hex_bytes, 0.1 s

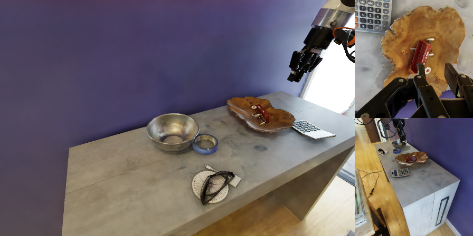R 436 224 623, -24 97 0, -91 -22 -36, 33. Camera 446, -1 54 84, 100 1 0

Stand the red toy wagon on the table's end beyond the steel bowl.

7C37EE8AC7B17D58719F5
